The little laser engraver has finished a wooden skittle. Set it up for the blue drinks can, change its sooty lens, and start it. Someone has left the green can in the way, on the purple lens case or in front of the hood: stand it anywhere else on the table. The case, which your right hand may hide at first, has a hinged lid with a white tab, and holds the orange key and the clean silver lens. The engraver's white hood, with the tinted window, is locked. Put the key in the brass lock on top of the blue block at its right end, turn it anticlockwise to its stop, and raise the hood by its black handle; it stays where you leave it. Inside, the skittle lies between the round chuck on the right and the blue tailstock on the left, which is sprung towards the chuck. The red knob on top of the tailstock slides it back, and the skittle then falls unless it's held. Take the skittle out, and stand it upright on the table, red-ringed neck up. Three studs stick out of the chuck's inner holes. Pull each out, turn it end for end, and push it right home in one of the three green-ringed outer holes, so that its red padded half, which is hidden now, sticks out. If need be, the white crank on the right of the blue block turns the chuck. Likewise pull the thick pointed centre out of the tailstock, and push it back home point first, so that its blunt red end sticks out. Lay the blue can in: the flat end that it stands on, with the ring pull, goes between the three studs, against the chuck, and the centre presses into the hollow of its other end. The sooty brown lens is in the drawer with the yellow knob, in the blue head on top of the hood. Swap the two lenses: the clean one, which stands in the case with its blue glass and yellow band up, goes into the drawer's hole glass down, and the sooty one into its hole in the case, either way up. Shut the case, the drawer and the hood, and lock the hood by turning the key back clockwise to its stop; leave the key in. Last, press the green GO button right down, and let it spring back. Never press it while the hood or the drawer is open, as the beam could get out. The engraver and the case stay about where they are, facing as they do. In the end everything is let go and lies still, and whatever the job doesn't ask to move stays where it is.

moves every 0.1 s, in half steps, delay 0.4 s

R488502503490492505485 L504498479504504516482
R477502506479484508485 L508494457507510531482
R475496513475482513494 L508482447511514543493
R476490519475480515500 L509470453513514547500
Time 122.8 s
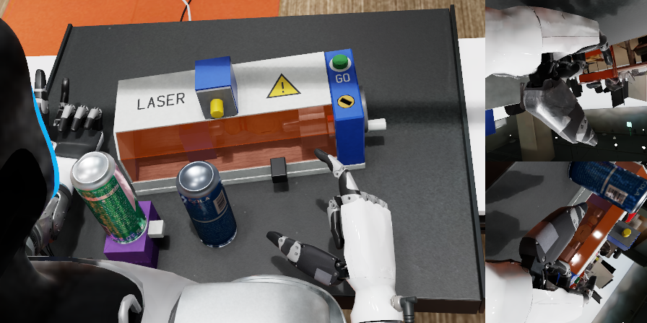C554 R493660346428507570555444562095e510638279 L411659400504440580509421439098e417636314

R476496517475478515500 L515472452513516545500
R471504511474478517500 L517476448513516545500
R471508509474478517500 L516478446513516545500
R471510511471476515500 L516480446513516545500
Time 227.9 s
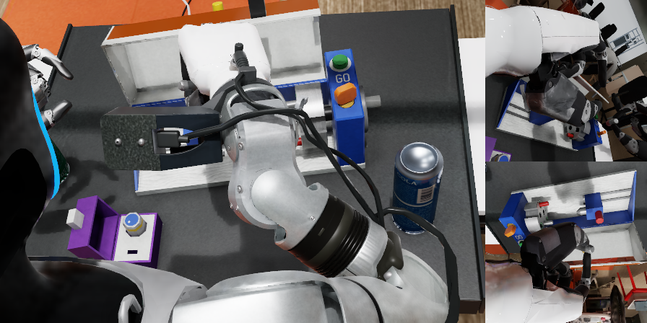C554 R465630365450580534492456590010e515630300 L436625362600508497494541409023e386627296

R480454478499474544494
R479456476499472544494 L514494497501506486500
R481458476499474544494 L525488493503514472500
R481456474499474544494 L531486493504518461500
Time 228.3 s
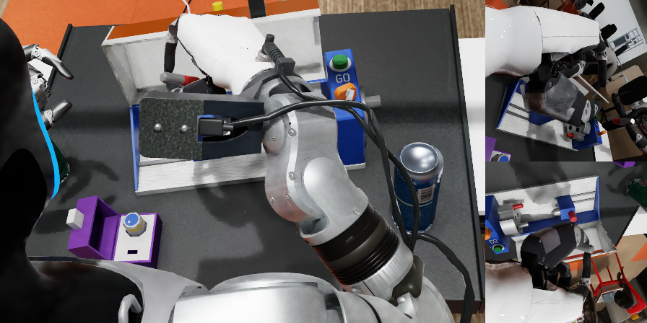C554 R462622362428565525490454588010e515632295 L436625362600508497494541409023e387627297

R481456474497474545494 L529488493504518461500
R481456474497472545494 L531492493502518462500
R481458472497472545494 L533492492502520462500
R486470479499480530494 L538492494502522464500
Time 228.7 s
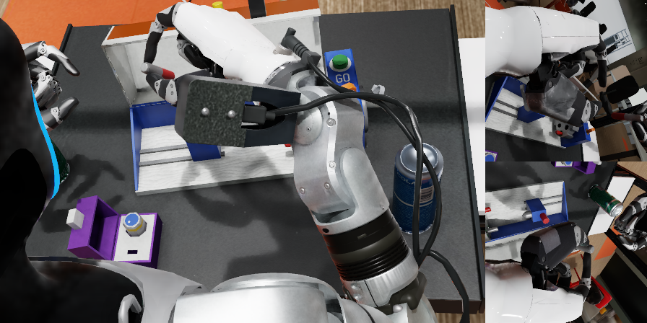C554 R459616359412545514489452587010e512634294 L440622361599494491494544410023e391631299

R490480485502488516494 L540492494502522464500
R495490490501494508494 L539492492501516474500
R495492490501494506494 L537494490500510484500
R495492490501496506494 L533492488501506494500
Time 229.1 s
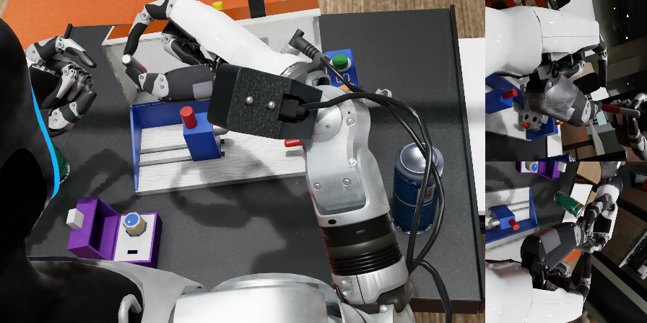C554 R456610356403524501489451587010e509636294 L446619360593470479496548412023e402636305

R495492490501496506494 L535490488502508496500
R495494492 L529494487502508500500
R497496494 L527496487500508500500
L527496487
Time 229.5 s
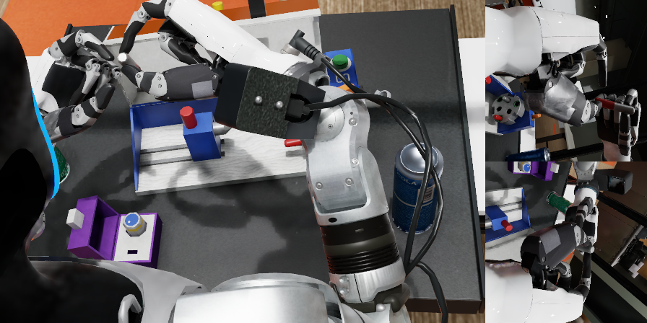C554 R456609356403522500489451586010e509636294 L450618360587457474498549413023e409637309

L529496487500506502500
L531496485500506502500
L531496485500506502500
L525498487500506502500
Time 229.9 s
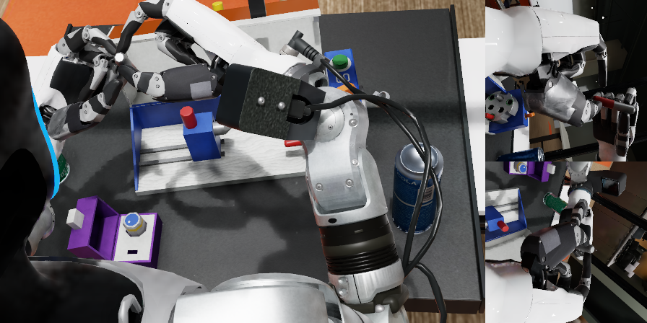C554 R456608355402521499488450586010e509636294 L453616359586456474498549413023e410638308

L521500490500506502500
L517502490498506502500
L515502490498506502500
L515502490500508502500
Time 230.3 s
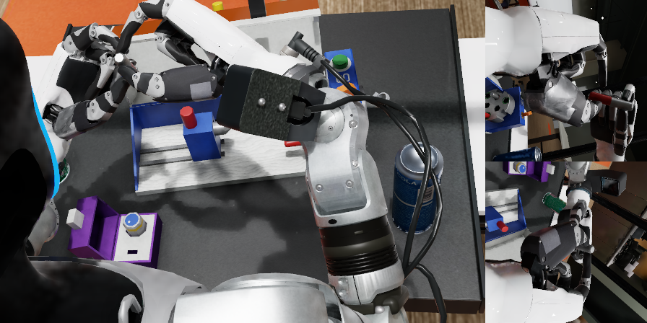C554 R456608355402520499489450586010e509637294 L455615359586456474498550413024e410638307

L513504491500506502500
L509504493
L506502495
L504498498
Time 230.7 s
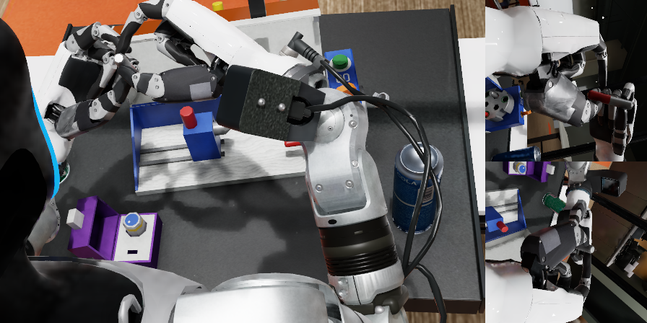C554 R456608355402520499489450586010e509637294 L456615358586457473498549413024e410638307

hold
hold
hold
hold
